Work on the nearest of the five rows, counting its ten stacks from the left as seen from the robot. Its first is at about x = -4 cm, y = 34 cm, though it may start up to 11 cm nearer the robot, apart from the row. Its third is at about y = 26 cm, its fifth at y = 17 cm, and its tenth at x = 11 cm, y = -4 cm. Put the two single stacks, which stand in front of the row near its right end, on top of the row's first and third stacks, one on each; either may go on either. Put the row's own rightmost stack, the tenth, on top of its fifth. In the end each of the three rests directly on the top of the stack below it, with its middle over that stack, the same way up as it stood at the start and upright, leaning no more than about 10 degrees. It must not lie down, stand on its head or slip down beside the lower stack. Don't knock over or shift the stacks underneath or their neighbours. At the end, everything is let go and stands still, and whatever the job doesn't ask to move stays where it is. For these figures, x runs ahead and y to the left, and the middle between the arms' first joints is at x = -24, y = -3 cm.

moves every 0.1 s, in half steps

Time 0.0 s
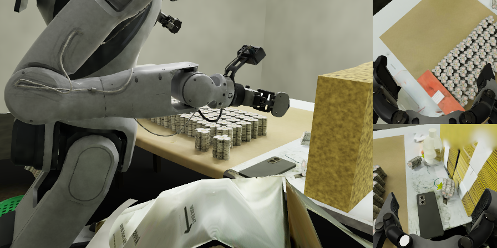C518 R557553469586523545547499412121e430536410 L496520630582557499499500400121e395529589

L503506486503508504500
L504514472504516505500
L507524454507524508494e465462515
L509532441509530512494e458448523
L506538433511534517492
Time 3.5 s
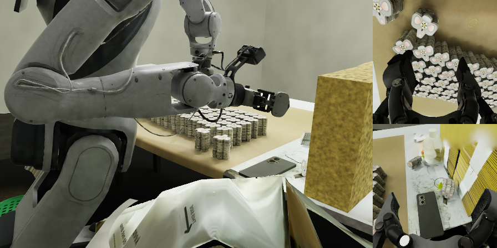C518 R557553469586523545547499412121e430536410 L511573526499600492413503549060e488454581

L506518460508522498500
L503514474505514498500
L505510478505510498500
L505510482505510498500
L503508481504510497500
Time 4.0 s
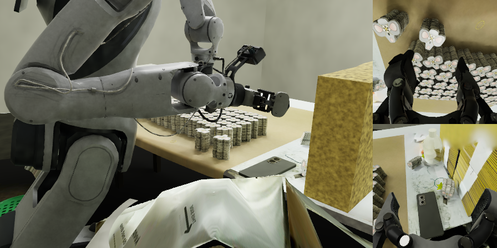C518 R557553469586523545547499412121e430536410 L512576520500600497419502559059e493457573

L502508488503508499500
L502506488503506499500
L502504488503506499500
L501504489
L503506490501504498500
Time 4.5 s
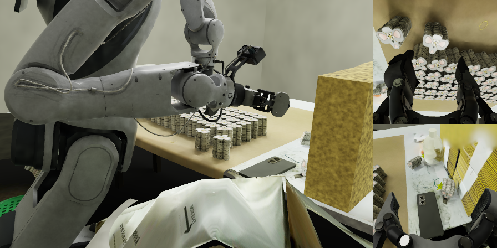C518 R557553469586523545547499412121e430536410 L512578517501600499423501563059e494458569

L502504492503506499500
L503502495
L504500497
hold
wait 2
L500524500
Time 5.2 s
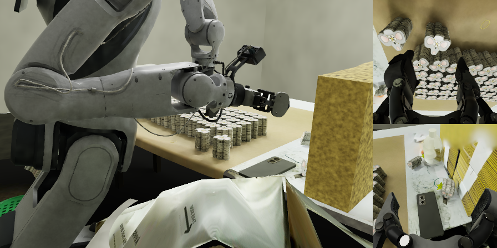C518 R557553469586523545547499412121e430536410 L513579516501600500424501565059e495459567

L499548502
L494558506
L496556507
L498550504e508548506
L497546501e505548507
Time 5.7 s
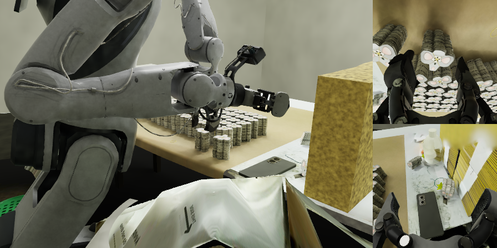C518 R557553469586523545547499412121e430536410 L513592517501600501424501565059e497469566

L496542500
L499540502
L499528502
L499516502
L500506500498498499462
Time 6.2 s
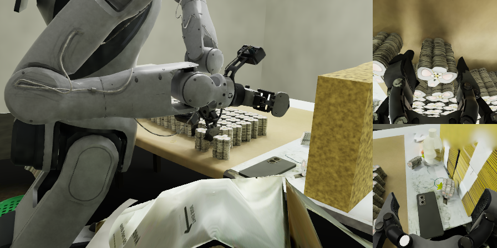C518 R557553469586523545547499412121e430536410 L513598517501600500424501565053e498475566

L499504502498498499462
L498502504500500500474
L496502503502500501475
L496502503502500501475
L496502503499500502475
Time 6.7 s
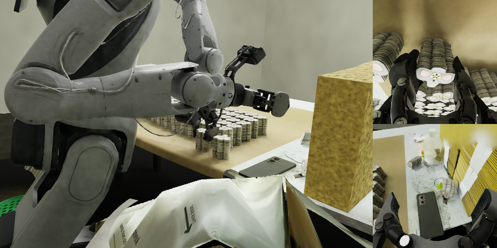C518 R557553469586523545547499412121e430536410 L513598517502600500424501565046e498474567

L496476503
L496452503
L505416498
L507394499
L501392512500496496490e473432547
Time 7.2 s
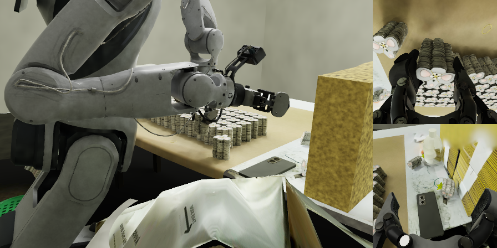C518 R557553469586523545547499412121e430536410 L512582518500600500423500564046e495463571

L490398527500494496490e463438557
L473438542498486499490
L471472555500480500490
L461490563502478501490
L478494541501488498490
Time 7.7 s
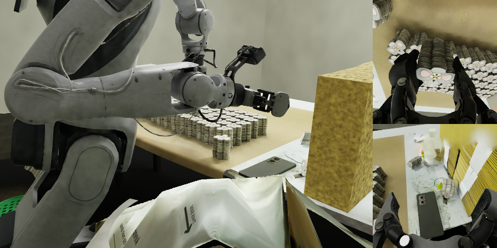C518 R557553469586523545547499412121e430536410 L505571529501600500415500553046e486454585

L476496541500488500490e473502547
L470496552498482499490e462506562
L460498562499478502490
L474498540500488500490
L478498541501488498490
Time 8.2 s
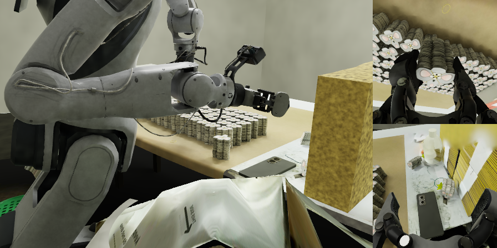C518 R557553469586523545547499412121e430536410 L498570541501600500409501541046e478454596

L470498552500482500490
L461498563500478500490e436508563
L477496542501486498490e453510545
L475498539500486500490
L468498551500482500490
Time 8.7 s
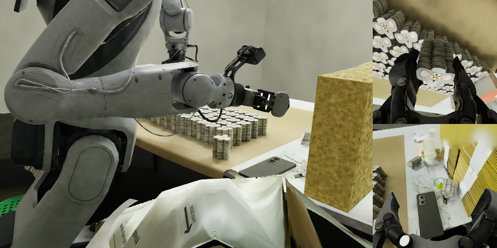C518 R557553469586523545547499412121e430536410 L490570553500600501404500527046e466455607

L464498562500480500490
L478498541498486499490e440510536
L476498540498486499490e434516535
L468498551500482500490
L462498562500478500490
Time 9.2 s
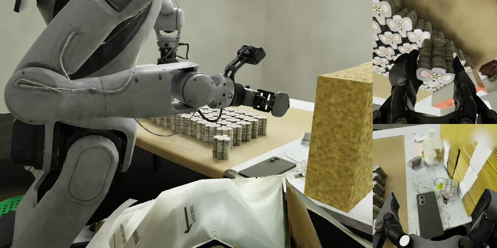C518 R557553469586523545547499412121e430536410 L482570567500600500401500512046e447458617

L478496541501486498490
L477496538501486498490e421526521
L470496552500484500490e391542521
L464498558498478499490
L481498535499484497490
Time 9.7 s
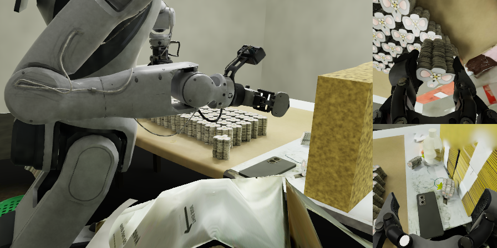C518 R557553469586523545547499412121e430536410 L474570579500600501400500497046e422468621

L481498535497484496490
L473496551499484497490
L476498549497478496490
L487498532496482495490
L488498530499486497490
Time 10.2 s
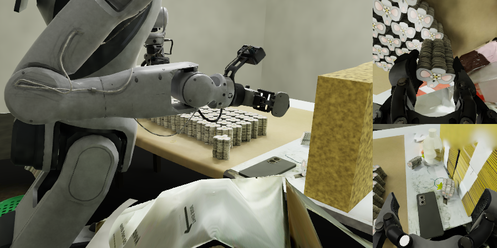C518 R557553469586523545547499412121e430536410 L468569590501600500401501484046e397486615

L483500532500490500490
L483500527500490500490
L485500524502492501490
L491500518
L491500516500496500490
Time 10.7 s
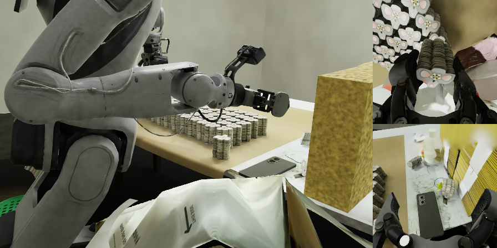C518 R557553469586523545547499412121e430536410 L465569595501600500402501478046e393482614

L491500513
L493500512500496500490
L496500512502496501490
L496500512503496499490
L497498510501496498490
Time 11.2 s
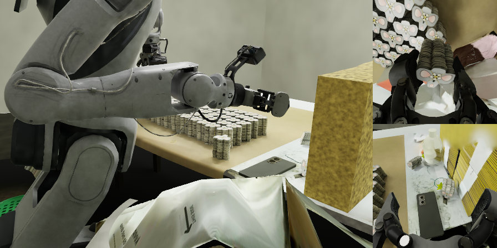C518 R557553469586523545547499412121e430536410 L463569597500600501403500475046e392480613

L499498506
hold
hold
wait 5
L500518500
L502536501
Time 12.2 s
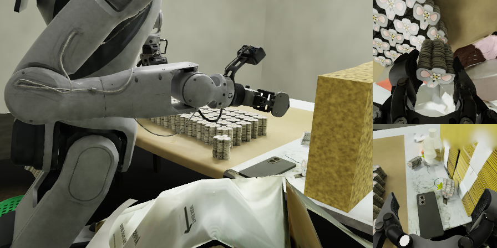C518 R557553469586523545547499412121e430536410 L464571598501600501403502475046e392480613

L499542497
L497540496
L495536497
L495534497
L496524498e522490510
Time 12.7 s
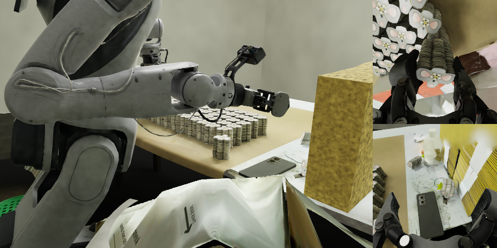C518 R557553469586523545547499412121e430536410 L464580598501600501403501474046e397479616

L496514498e516490509
L496508498499500502514
L498504499500500500514
L500500500500500500512
hold
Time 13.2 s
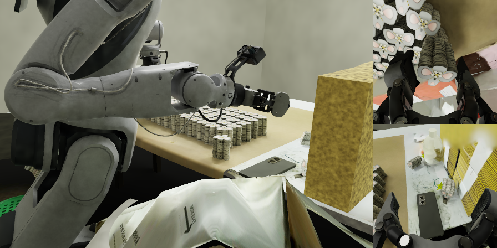C518 R557553469586523545547499412121e430536410 L463582598501600501403501475059e398478616

hold
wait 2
L501476498
L500452500
L517432484501504498500
L529424468501508498500
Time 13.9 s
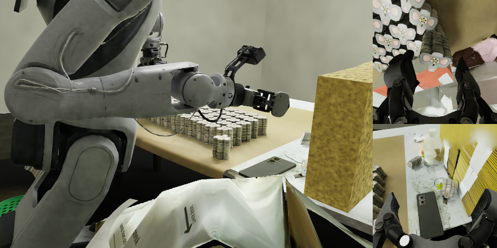C518 R557553469586523545547499412121e430536410 L464572596499600500403499475059e396478615

L541456449500514496500
L545490442500514496500
L541506436500516500500
L522506459499512502500
L520506459499512502500
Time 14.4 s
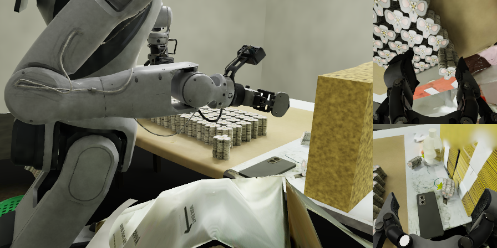C518 R557553469586523545547499412121e430536410 L473569584501600501401501486059e410478620

L530508448500512500500
L538508438500516500500
L521506461499510502500e554516506
L524506463500510500500e553522503
L532510449500510500500
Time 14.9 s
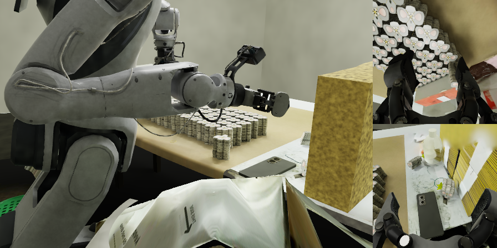C518 R557553469586523545547499412121e430536410 L481570572501600501400501495059e427480623

L539508437499514502500
L524504463500510500500
L526504464500510500500
L534508450500512500500
L540508438500516500500
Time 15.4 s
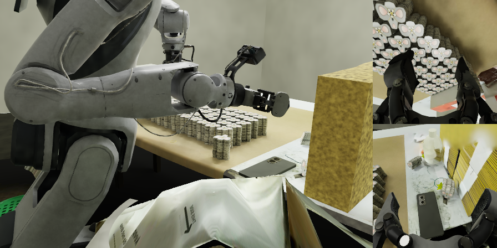C518 R557553469586523545547499412121e430536410 L489572559501600500400501506059e446483620

L524506463500510500500
L526506464500508500500
L534508450500510500500
L540506438501514498500
L525504461500510500500
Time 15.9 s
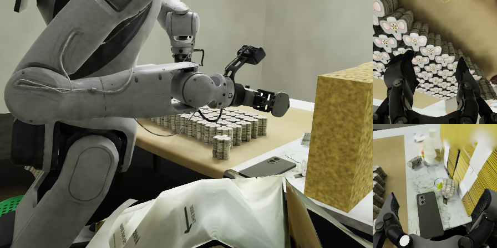C518 R557553469586523545547499412121e430536410 L496574547501600500401501515059e462486613

L525504461500510500500
L534508450500510500500
L540508438500514500500e570498449
L525506461500508500500e546490466
L526504464501508498500
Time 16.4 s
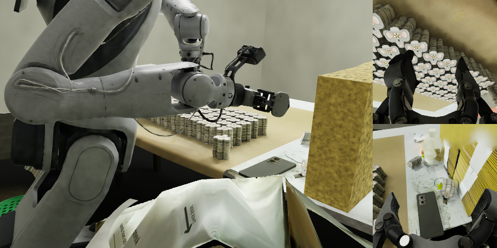C518 R557553469586523545547499412121e430536410 L504575536501600500403501524059e475486604

L535506453500512500500
L540506438500516500500
L525506461500508500500
L524506460500508500500
L534508450500510500500e540498447
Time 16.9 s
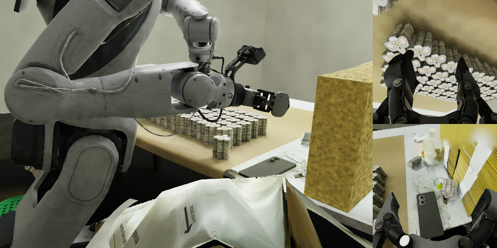C518 R557553469586523545547499412121e430536410 L512577524501600500406501533059e484488594

L540506435500514500500e544498435
L526504464500510500500
L525504461500508500500
L535508453500510500500
L534506446500512500500
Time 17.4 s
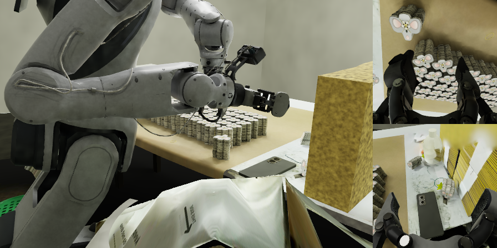C518 R557553469586523545547499412121e430536410 L520578512501600500410500543059e492489581

L525506461500508500500
L521504466498506499500
L520504472500506500500e514488465
L516502475e514484466
L516502483501504498500
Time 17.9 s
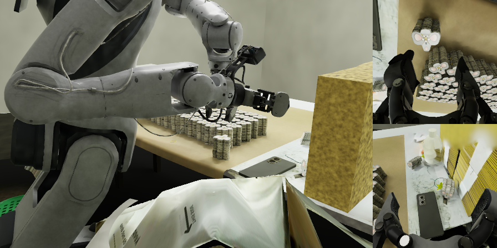C518 R557553469586523545547499412121e430536410 L524579505501600500412501547059e496488572

L511502488
L508502489500504500500
L508502489e509482480
L507502490e509478480
L509500496504502497500
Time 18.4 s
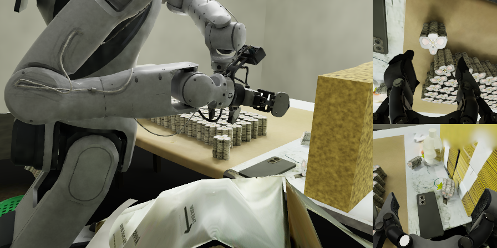C518 R557553469586523545547499412121e430536410 L526579502501600500413501549059e497486568

L507500495
L506500494
L505502498
Le503488495
Le502488496
